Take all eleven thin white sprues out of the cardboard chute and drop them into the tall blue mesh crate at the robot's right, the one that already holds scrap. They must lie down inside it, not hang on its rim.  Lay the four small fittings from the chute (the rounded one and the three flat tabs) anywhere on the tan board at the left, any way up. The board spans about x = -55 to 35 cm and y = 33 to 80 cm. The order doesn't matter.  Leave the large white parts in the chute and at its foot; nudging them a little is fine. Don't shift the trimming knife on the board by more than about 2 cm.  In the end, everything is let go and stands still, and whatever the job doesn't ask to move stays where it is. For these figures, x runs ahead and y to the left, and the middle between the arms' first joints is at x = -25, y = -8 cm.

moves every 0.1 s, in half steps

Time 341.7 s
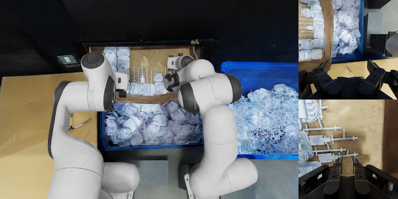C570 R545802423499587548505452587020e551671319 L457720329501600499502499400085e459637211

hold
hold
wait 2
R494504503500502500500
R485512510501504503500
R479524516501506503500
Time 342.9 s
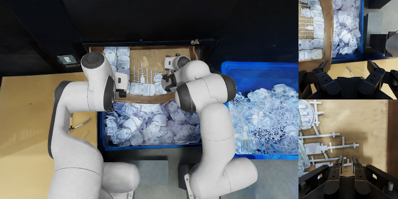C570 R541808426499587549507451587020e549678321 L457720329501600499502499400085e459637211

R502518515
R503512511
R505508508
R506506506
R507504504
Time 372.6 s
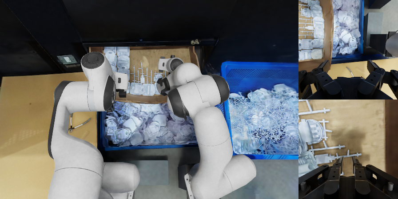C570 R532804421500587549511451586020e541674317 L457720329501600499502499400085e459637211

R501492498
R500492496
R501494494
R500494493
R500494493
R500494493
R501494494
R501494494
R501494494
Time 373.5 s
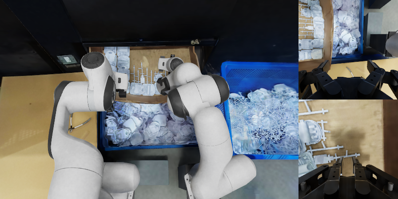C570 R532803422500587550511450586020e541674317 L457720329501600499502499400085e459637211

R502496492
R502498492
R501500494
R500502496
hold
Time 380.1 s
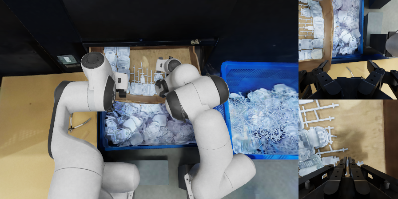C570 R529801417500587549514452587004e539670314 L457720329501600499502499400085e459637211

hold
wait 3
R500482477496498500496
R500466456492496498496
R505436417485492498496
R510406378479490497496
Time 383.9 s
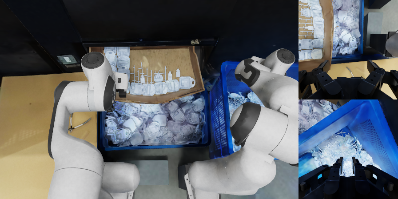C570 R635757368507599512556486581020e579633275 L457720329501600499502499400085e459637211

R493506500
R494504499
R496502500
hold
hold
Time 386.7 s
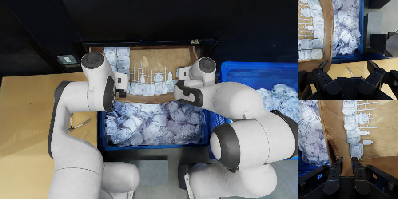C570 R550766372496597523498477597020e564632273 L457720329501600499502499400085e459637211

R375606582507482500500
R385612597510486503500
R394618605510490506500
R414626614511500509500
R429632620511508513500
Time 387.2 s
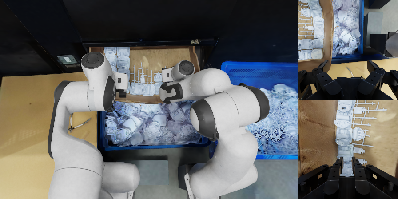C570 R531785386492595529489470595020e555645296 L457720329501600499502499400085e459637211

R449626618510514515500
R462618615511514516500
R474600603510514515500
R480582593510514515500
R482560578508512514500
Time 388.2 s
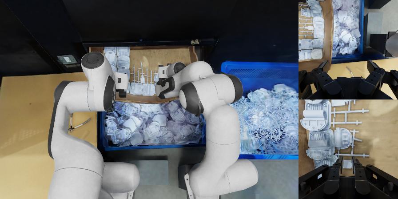C570 R526809406488592537498463593020e552670318 L457720329501600499502499400085e459637211

R488496516500504507500
R488496516500504507500
R490498513500502507500
R495502509
R498504503
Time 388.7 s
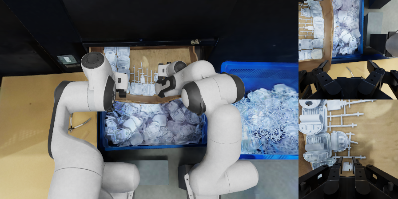C570 R525808408485591538501462593020e554670319 L457720329501600499502499400085e459637211

R499504502
hold
R497500498
hold
hold
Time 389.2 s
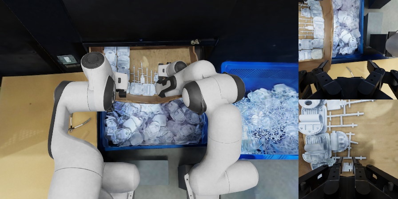C570 R525809408485591537501462593020e554671319 L457720329501600499502499400085e459637211

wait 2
R492504502
R483512506
R477524512
R473536519
R481540521
R488542523
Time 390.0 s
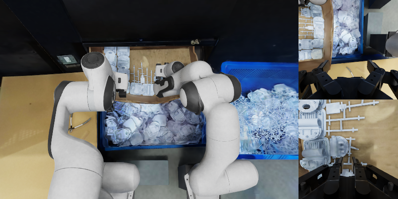C570 R521813410484591537501462593020e553674321 L457720329501600499502499400085e459637211

R498534522
R502526520
R504518516
R505512512
R505506508
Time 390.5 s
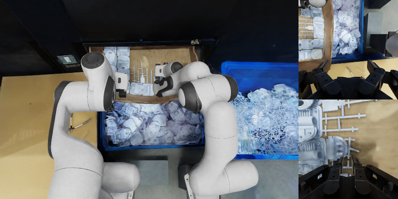C570 R520816412484591538501462593020e552679323 L457720329501600499502499400085e459637211

R504504505
R504502505
R505502503
R503502502
R503502502
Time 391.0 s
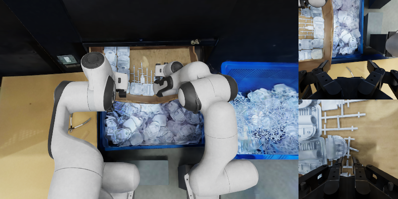C570 R521817412484591537501462593020e552679323 L457720329501600499502499400085e459637211

R502502501499500497480
R500502500499500497480
R500500500499500497481
hold
hold
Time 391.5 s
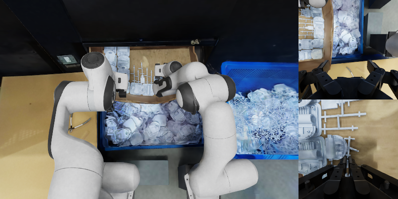C570 R521817412486592537501462593004e550679322 L457720329501600499502499400085e459637211

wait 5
R501490494
R500480488
R502460478
R502440466
R502426457
R504418449
R508434451
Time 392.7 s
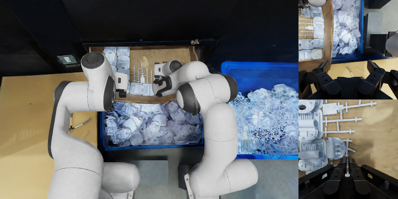C570 R520810411486591538501462592004e550674320 L457720329501600499502499400085e459637211

R509452457
R510470464
R510482471
R508486475
R507484476
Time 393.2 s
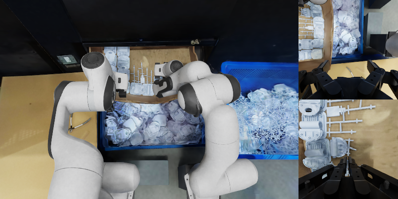C570 R520808408486592537501462593004e550670318 L457720329501600499502499400085e459637211

R505484480
R504484486
R502488492
R501494498
hold
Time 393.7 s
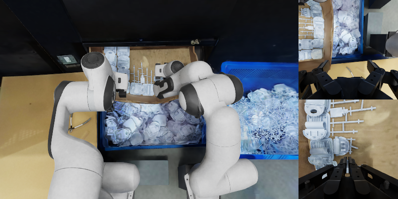C570 R521805406486592537501463593004e551667316 L457720329501600499502499400085e459637211

R500506504
R500506504
R500506504
R498506503
R498506503
R498506503
R498506503
R498506503
R498506503
R498506503
R498506503
R499504506
R499502506
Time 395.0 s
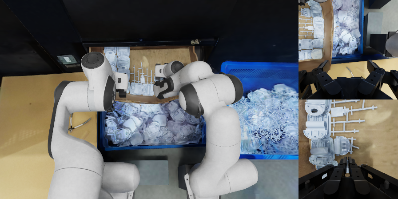C570 R521806405486592537500463593004e551667316 L457720329501600499502499400085e459637211

R498500508
R499500506
R499500502
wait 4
R501480482
R504464465497498498496
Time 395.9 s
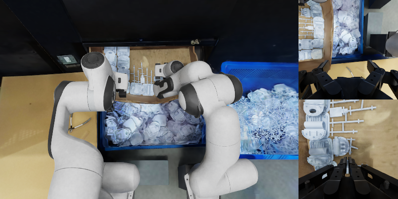C570 R521806406486592537500463593004e551666316 L457720329501600499502499400085e459637211

R509430433491496495496
R514398401489492491496
R527368376484492488496
R540350361482490487496
R564346357481498489496
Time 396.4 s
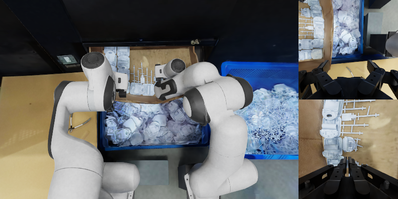C570 R522792395489595531495469595004e553653305 L457720329501600499502499400085e459637211

R583352359483506490496
R608364369484526495496
R625378379484542500496
R639390391486550504496
R644398402487552506496
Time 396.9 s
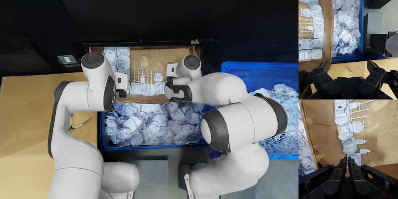C570 R538771380495597524509477597004e560636283 L457720329501600499502499400085e459637211

R645406409488554509496
R641412414488554509496
R642424421489554510496
R642434428489556510496
R647452440494562510496
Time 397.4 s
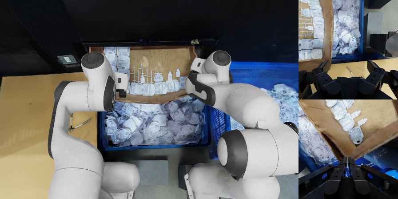C570 R570756370500598517546485587004e569629264 L457720329501600499502499400085e459637211

R648466450496568511496
R650484463497568510496
R649498472498568508496
R648506485498568508496
R651512496497568505496
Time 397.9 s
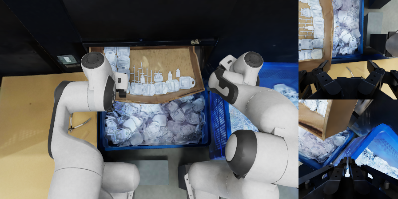C570 R600753366503599517580487559004e573629261 L457720329501600499502499400085e459637211

R650522505496566507496
R651528512494564506496
R634530514494558506496
R616530515496552507496
R582524514496540507496
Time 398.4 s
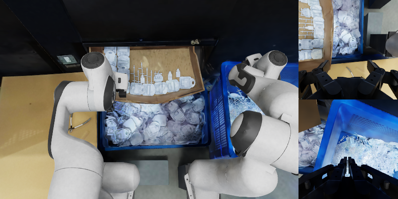C570 R628756367509599514596488524004e578631270 L457720329501600499502499400085e459637211

R558520511498530508496
R528512507498518508516
R507508504500510507516
R495504501500506507516
R489504498500504507505
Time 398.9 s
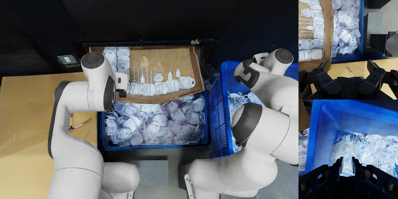C570 R635757368510599512598488515020e579633275 L457720329501600499502499400085e459637211

R489502498500502507500
R489504498500502507500
R490502497
R494502499
R496500500
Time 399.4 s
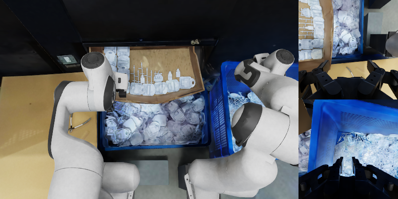C570 R634758368507599512599491513020e579633275 L457720329501600499502499400085e459637211

hold
hold
hold
hold
hold
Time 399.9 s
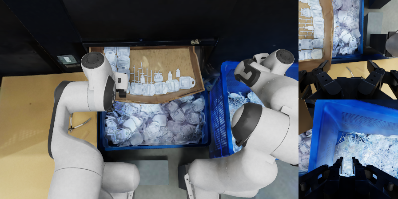C570 R634758368507599512599492514020e579633275 L457720329501600499502499400085e459637211

hold
hold
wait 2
R473498498
R450496498
R406492493501498503500
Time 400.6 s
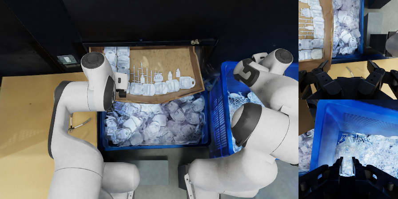C570 R631758369506599512598492515020e579633275 L457720329501600499502499400085e459637211

R370488488501500505500
R339480481503500506500
R323474474504500505500
R321470469504498505500
R325470466505498503500
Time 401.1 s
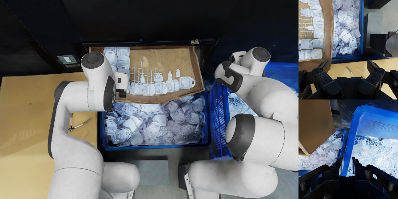C570 R603757370501599513598497518020e574631269 L457720329501600499502499400085e459637211

R330478469505498503500
R334486474505500503500
R337502485507502504500
R340514496509506505500
R343532510510510506500
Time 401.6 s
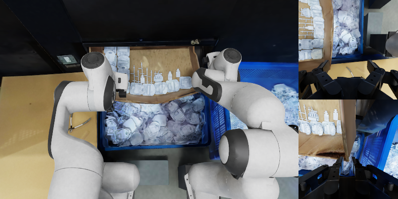C570 R575756369497599514598500520020e569629263 L457720329501600499502499400085e459637211

R347546519512514507500
R352564531512516507500
R357578541511518509500
R359588547511518509500
R358590555510516511500
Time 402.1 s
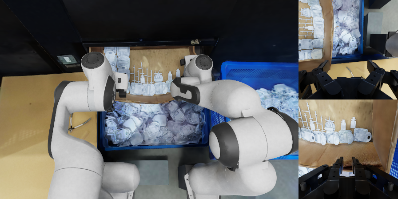C570 R547764373494598520599504513020e564632272 L457720329501600499502499400085e459637211

R362592565511516509500
R367596572511518509500
R380604585515520506500
R396612594519522504500
R422622605523526500500
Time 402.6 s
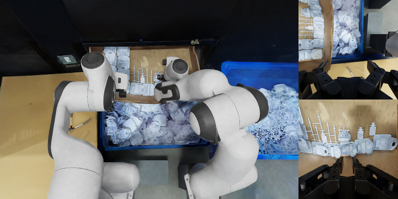C570 R521782385490595528599510500020e552644293 L457720329501600499502499400085e459637211

R437628611527528497500
R455622611528526496500
R466614608530524497500
R475594597527520497500
R481576587524518498500
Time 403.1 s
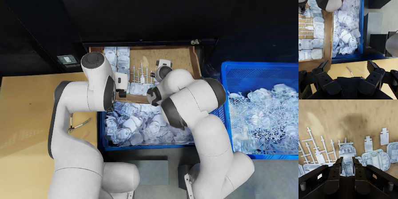C570 R514803400497591541599510486020e534664307 L457720329501600499502499400085e459637211

R484552570522514499500
R484532558519512500500
R486512543516508500500
R487500530512504500500
R491492520511502502500
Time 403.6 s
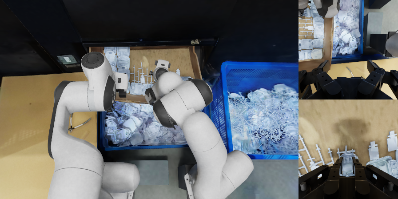C570 R513811407500589545598510481020e528675311 L457720329501600499502499400085e459637211

R492488514509502501500
R493488512509502501500
R494488510509502501500
R495492509507502500500
R495496504
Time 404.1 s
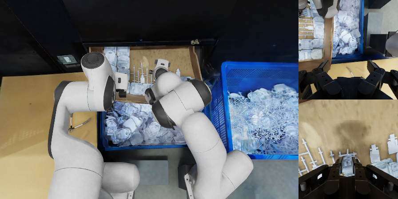C570 R513809409500588548597511481020e527675310 L457720329501600499502499400085e459637211

hold
hold
hold
hold
hold
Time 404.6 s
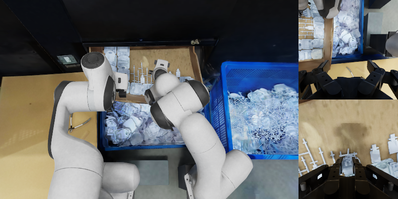C570 R513809409500587549598511481020e525676310 L457720329501600499502499400085e459637211

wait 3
R502502513499502502500
R506504525
R509514536498504503500
R511524541498506503500
R508534537498504503500
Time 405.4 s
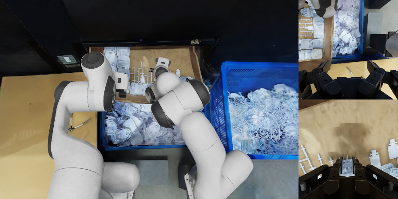C570 R514810413500587550597512479020e526678311 L457720329501600499502499400085e459637211

R502538529
R496536519
R495530513
R492520509
R493512508
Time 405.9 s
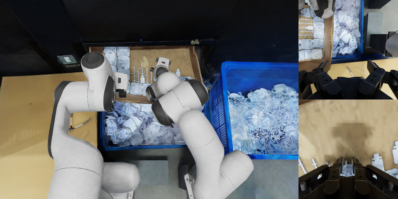C570 R515815417501586550597512478020e527684314 L457720329501600499502499400085e459637211

R495506504
R496504502
R497504501
R496504500
R498504499
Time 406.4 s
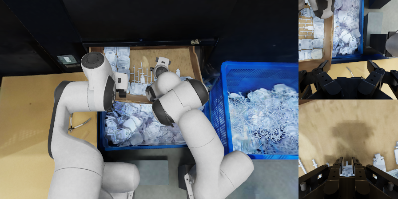C570 R514815417500587550597513478020e527684315 L457720329501600499502499400085e459637211

R498500499
R498500499497498501480
R499498497498498499480
R499498497498500499481
R499496497
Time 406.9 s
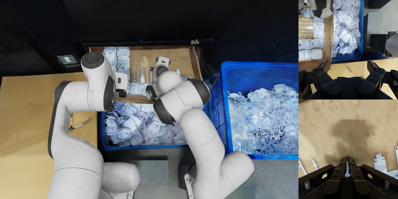C570 R514816417499587549597513478004e528684315 L457720329501600499502499400085e459637211

R499496497
R499496497
R500496496
R500496496
R500496496
R500496496
R501486491
R501476487
R503458476
R507440465
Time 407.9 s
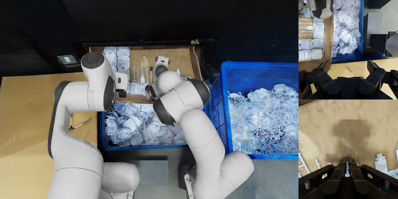C570 R513813417499587549597513478004e528682314 L457720329501600499502499400085e459637211

R509434457
R510430452
R512448460
R511468469
R512486479
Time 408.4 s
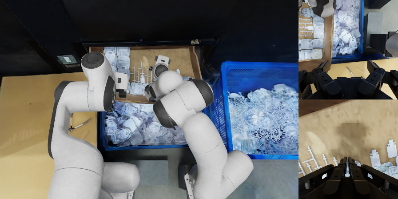C570 R513804412499587549597513478004e528673310 L457720329501600499502499400085e459637211

R513496487
R512498491
R510496494
R506494497
R502494497
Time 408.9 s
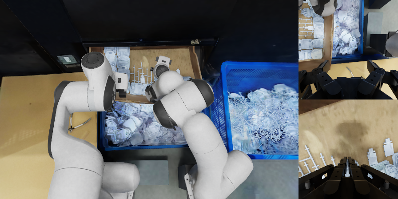C570 R514805411500588548597512478004e528673309 L457720329501600499502499400085e459637211

R499494497
R498496499
hold
hold
hold
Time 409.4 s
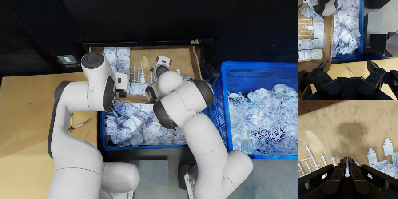C570 R514804410500587548597512478004e528671309 L457720329501600499502499400085e459637211

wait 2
R503492479496496500496
R506484455490492497496
R512466409481484496496
R514448374474478494496
R527428349466472491496
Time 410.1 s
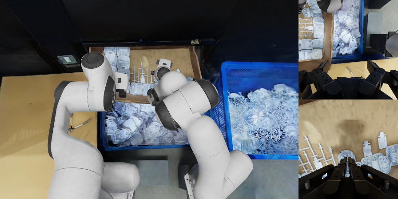C570 R516801400500590543598509482004e531664305 L457720329501600499502499400085e459637211

R540412338461470491496
R565398350465470493496
R588388366469472493496
R612386397477476496496
R627386419483478497496
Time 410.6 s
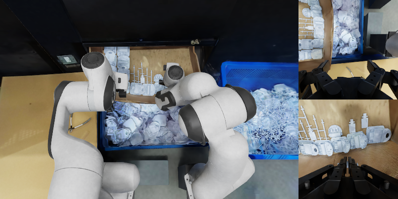C570 R529785377500597525600502494004e548643290 L457720329501600499502499400085e459637211

R635388440488480497496
R637390453490482497496
R637392460490484497496
R633394465492484498496
R635402468492484498496
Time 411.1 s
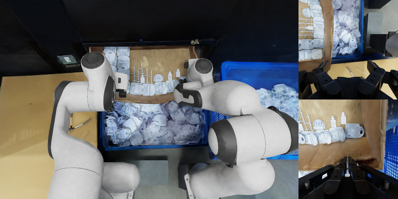C570 R556767370501598519600499502004e565632272 L457720329501600499502499400085e459637211

R642408472492484498496
R650426477494488499496
R658440484494492499496
R661462491495494497496
R664478497495496497496
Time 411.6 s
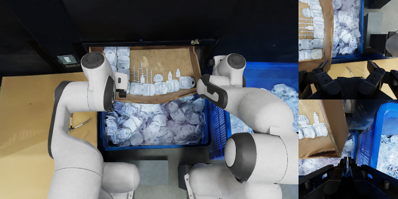C570 R585756365502599516600497506004e572629260 L457720329501600499502499400085e459637211

R667490508495496497496
R670498515494496494496
R671506522494496494496
R672516527492496493496
R657522533491496495496
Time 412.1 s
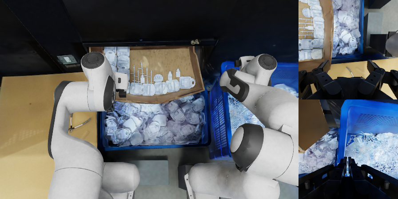C570 R615754364505599516600494506004e576630263 L457720329501600499502499400085e459637211

R643524533491498495496
R613522532491496495496
R587518530492496498496
R554514527494496499516
R532508524496496500516
